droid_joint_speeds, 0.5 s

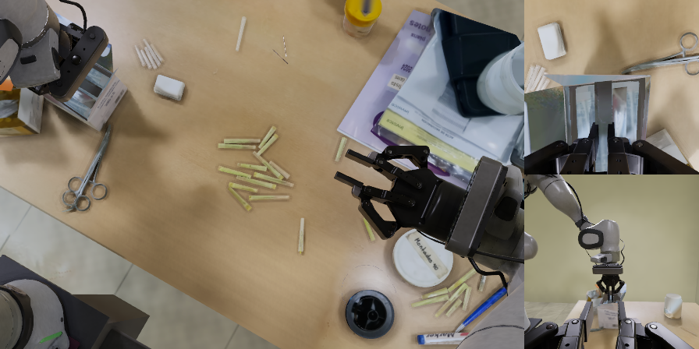R joints -120 -20 113 -137 93 70 -147, 444 -60 319, -6 100 0, 100 6 0, 30. L joints -62 -16 84 -150 25 146 92, 407 429 122, 0 -3 -100, -100 5 -1, 13. Camera 240 -39 1095, 18 10 -98, 48 -87 0

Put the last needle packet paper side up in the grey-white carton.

[0.00, 0.00, 0.00, 0.00, 0.00, 0.00, 0.00, 0.66, -0.34, 0.05, 0.35, -0.01, -0.05, 0.10, 0.03, 1.00]
